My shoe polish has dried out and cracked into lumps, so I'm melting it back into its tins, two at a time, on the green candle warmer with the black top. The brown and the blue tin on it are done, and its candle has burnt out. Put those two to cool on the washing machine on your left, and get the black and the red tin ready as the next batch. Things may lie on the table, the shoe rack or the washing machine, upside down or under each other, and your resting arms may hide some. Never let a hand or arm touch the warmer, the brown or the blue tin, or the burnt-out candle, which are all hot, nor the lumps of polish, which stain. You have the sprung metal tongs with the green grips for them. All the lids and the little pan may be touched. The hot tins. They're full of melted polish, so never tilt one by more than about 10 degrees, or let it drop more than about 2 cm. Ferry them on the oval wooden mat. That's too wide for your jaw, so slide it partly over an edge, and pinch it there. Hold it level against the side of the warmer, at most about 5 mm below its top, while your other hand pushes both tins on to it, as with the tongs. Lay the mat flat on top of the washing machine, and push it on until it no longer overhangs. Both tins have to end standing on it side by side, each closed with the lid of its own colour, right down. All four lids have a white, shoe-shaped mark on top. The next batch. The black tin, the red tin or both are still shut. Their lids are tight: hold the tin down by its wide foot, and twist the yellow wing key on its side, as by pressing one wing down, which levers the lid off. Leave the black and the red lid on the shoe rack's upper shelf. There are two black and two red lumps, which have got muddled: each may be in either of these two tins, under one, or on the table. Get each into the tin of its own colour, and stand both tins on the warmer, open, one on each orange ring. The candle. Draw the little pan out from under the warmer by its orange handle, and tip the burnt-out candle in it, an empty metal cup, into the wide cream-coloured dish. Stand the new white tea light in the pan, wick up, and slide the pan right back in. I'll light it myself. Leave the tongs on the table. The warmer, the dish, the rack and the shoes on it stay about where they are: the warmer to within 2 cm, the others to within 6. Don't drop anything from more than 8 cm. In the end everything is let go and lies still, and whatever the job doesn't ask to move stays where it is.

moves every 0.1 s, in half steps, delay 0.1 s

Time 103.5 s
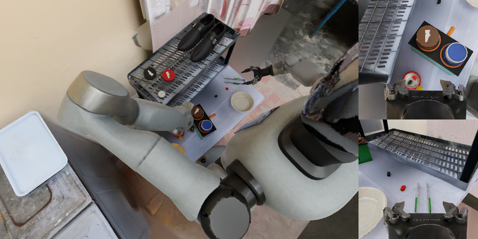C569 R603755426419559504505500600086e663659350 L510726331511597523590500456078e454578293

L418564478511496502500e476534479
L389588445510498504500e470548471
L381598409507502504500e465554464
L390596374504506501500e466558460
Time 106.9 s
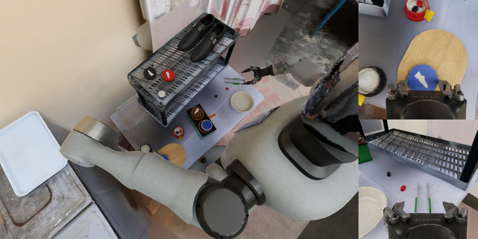C569 R603755426419559504505500600086e663659350 L478764290518594529585500447066e445603281

L503500503500500500491
L503500503500500500491
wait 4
L508486515501506498490e502484504
L519446548501522496490e503442508
L528400580503540497490e508394509
L524376588503548500490e516372503
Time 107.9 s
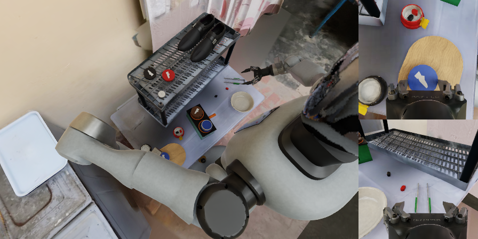C569 R603755426419559504505500600086e663659350 L481754298524593526575499434066e446594282

L520382560502544501490e520382496
L508418533500530503490e517418493
L505466510499512502490e508466497
L504494501
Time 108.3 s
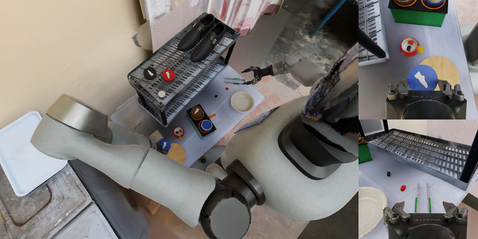C569 R603755426419559504505500600086e663659350 L483737306528594520559500419066e448577282

hold
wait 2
L513500506500506500490e502502504
L544502525500520497490e505510515
L580500551497538495490e511522533
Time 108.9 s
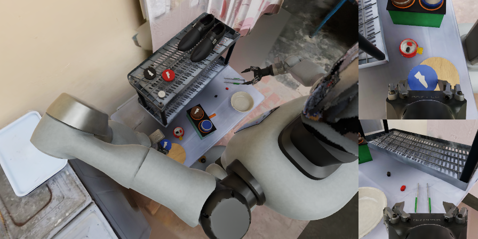C569 R603755426419559504505500600086e663659350 L487737307530594518554499416066e449578284

L604498575498550496490e516532546
L617492594503556497490e520538553
L625484597503554500490e523544552
L617476600504546501490e525544551
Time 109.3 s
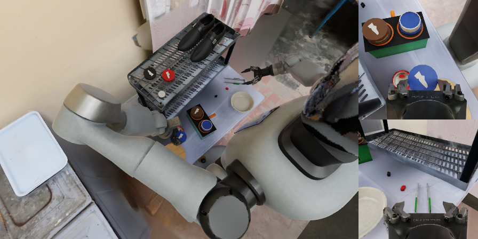C569 R603755426419559504505500600086e663659350 L510736323535593503517496402066e453584292

L608470592507538501490e524542542
L582472577506526502490e519534533
L551478548504514501490e513522519
L519490524e505508507
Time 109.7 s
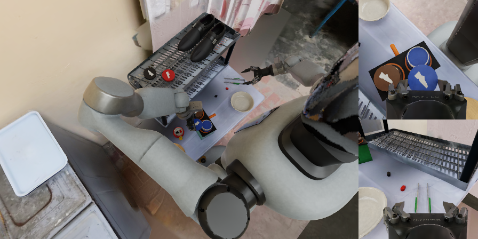C569 R603755426419559504505500600086e663659350 L528730337535594499496500400066e456590299

L500500506
hold
hold
hold
hold
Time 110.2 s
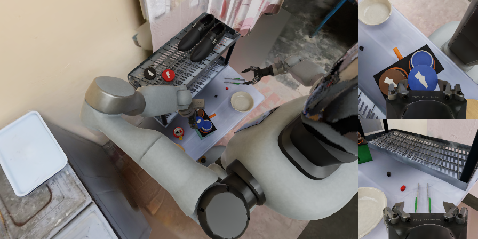C569 R603755426419559504505500600086e663659350 L528730338535594499496500400066e457592300

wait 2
L511504499498500496490
L523508499499500492490
L520506499501500493490
L518506500501500493490
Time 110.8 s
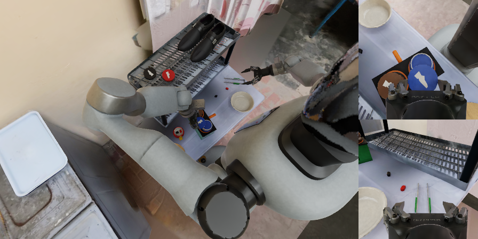C569 R603755426419559504505500600086e663659350 L531731337538593498496500400066e457594300

L521506503501500490490
L523508501499500492490
L519508503499498492490
L521506503499498492490
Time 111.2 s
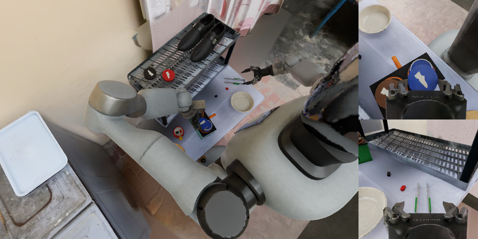C569 R603755426419559504505500600086e663659350 L535733337544590498496500400066e457597300

L517506502500498494490
L514506502501500496490
L514506502500500494490
L511508502
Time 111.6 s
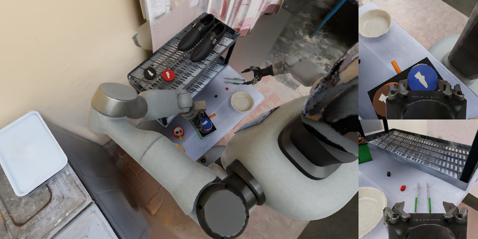C569 R603755426419559504505500600086e663659350 L539734337547588498496500400066e457600301

L509506502501500496490
L510504501
L507506501
L504508501
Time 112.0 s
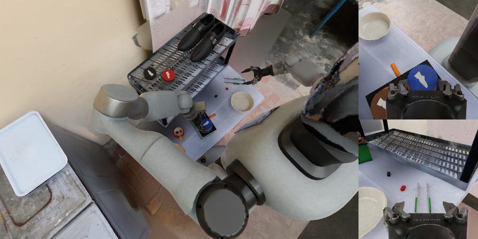C569 R603755426419559504505500600086e663659350 L540736337549587498496500400066e457602301

L504508501e509498511
L503506503e509496511
L503504503
L504504501500498503490
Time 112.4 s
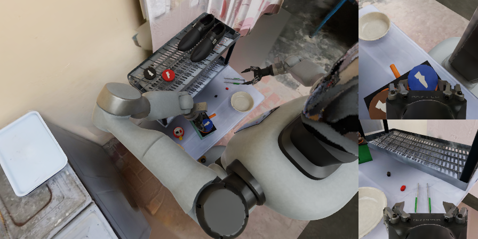C569 R603755426419559504505500600086e663659350 L541737337549587498496500400066e459602303

L506504500
L508504497499500510490
L504506498501500517490
L505504497501502511490
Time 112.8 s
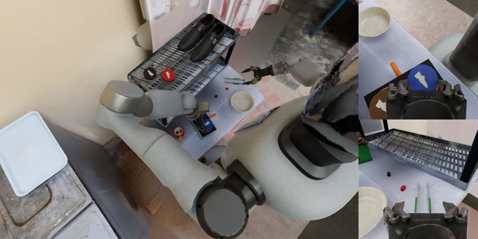C569 R603755426419559504505500600086e663659350 L542739338541591499497500400066e461602305

L503502497499502510490
L500504500501500514490
L501502498501500508490
Le497506497
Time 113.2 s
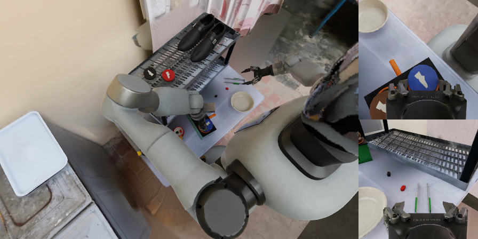C569 R603755426419559504505500600086e663659350 L542739338535594499496500400066e464601308

hold
hold
hold
hold
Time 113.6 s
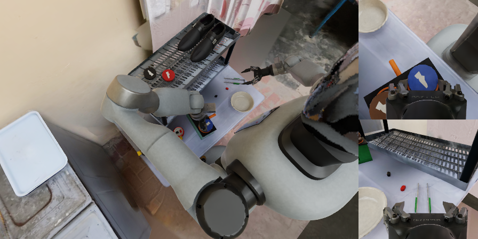C569 R603755426419559504505500600086e663659350 L542739337535594499496500400066e464601308

L500500500500500500514
L500500500500500500513
L500500500500500500511
hold
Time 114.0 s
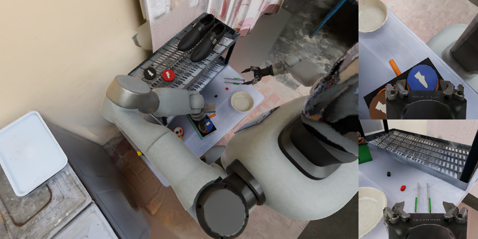C569 R603755426419559504505500600086e663659350 L542740337535594499496500400078e463601308

hold
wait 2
L497492500
L494484500
L493474502502500501467
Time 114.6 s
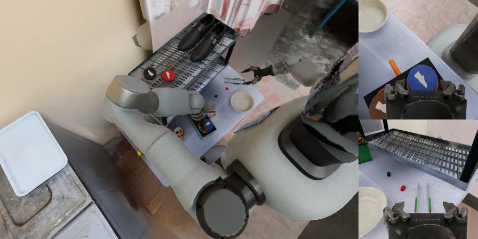C569 R603755426419559504505500600086e663659350 L541738337535594499496500400079e463600308

L494470500502502501467
L496468499500502500477
L494470500500502500493e483488483
L496476502e485496484
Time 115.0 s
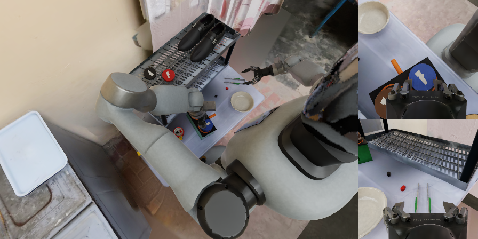C569 R603755426419559504505500600086e663659350 L540733338534594499495500400047e462596306

L500476500502504501500
L501472498502506501500
L500468500503508503500
L501470498502508504500
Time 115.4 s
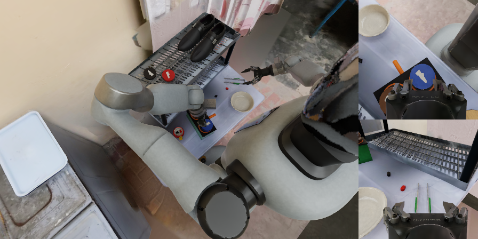C569 R603755426419559504505500600086e663659350 L539727338533595498492501400046e460593304

L501476498500506503500e495490493
L503478500502506501500e492496491
L501480498502504501500
L501486498
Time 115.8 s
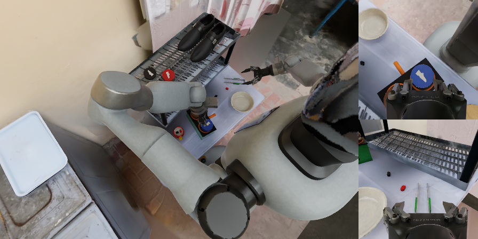C569 R603755426419559504505500600086e663659350 L539723338531595498488502401046e460591304

L500494500
hold
hold
L496502499500502500500e498500499
L482510500503506503500e495502496
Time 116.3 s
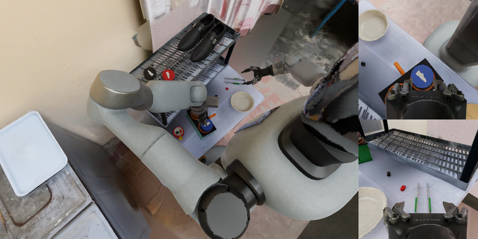C569 R603755426419559504505500600086e663659350 L539722338531595498486502401046e459590303

L462524501508508507500e491506492
L443536498509512511500e488510487
L432544493509518511500e485512484
L420548488509522514500e482514481
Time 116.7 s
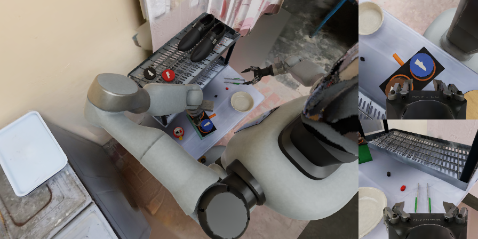C569 R603755426419559504505500600086e663659350 L529728338524597502476508403046e457591301

L407554485511524518500e480516477
L406556476510526516500e479516476
L406556468508528518500e478516473
L401554464508532518500e480516472
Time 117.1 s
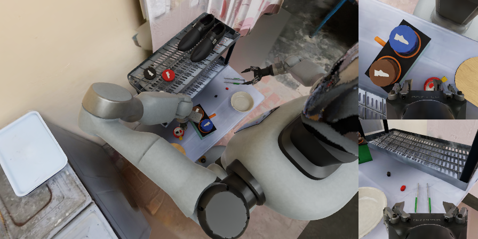C569 R603755426419559504505500600086e663659350 L509739334512599506455511411046e453594296

L409552455505534515500e478516470
L412548449502534515500e480518472
L420544446501532514500e483516471
L427542447499530513500e484516473
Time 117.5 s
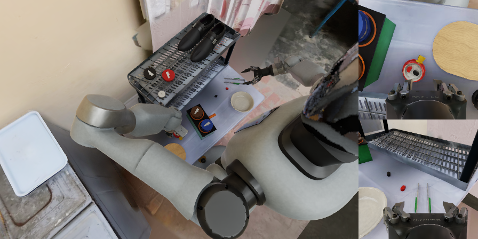C569 R603755426419559504505500600086e663659350 L491749325503600508433508427046e449598290

L437538445498528511500e486516477
L447530451498526511500e489512479
L459524456498522509500e490510484
L472518465496516505500e493506486
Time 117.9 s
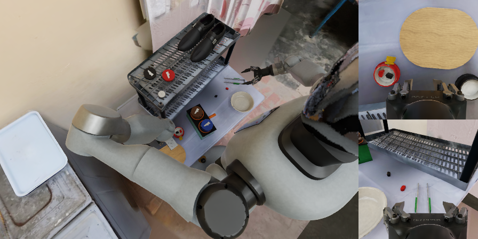C569 R603755426419559504505500600086e663659350 L480755316496600508419501441046e447600286

L483510477497508503500e495504490
L491504492e498502496
L497502497
L500502497
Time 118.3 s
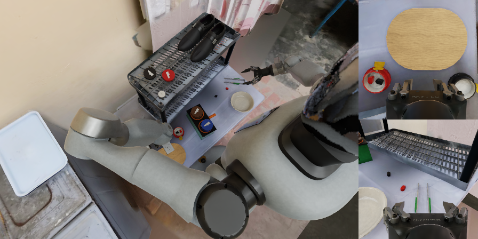C569 R603755426419559504505500600086e663659350 L478756314495600507417500444046e446601285

L500502497
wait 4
L500512500
L502524501
L502518504
L500518506e514504526
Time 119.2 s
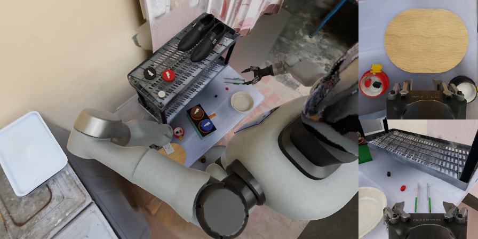C569 R603755426419559504505500600086e663659350 L478759312495600506417499444046e447603287

L502524507e519506533
L500524503
L500522497
L504520495
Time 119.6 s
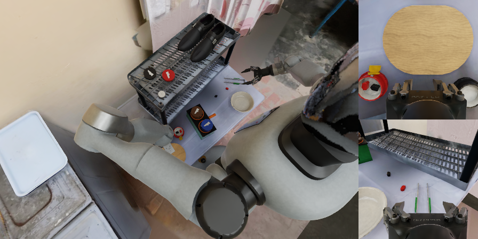C569 R603755426419559504505500600086e663659350 L478764313495600507417499444046e450605291

L515512492501508498500e519502530
L525504493501516498500e524492537
L500500500500500500500
L500500500500500500500
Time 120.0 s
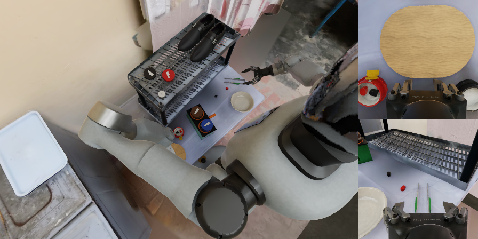C569 R603755426419559504505500600086e663659350 L480765312495600507416500446046e451606293

L492500503
hold
hold
Le494504489
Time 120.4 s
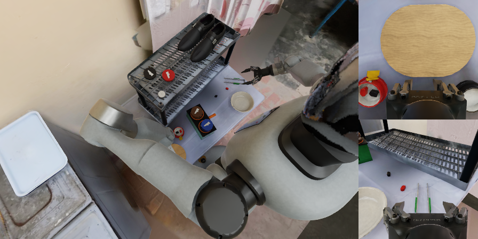C569 R603755426419559504505500600086e663659350 L479765312495600507416500446046e452606294

L501498498497500497500
L505498494491498492500e508488512
L515498498494506495500e517488529
L521498503497516500500
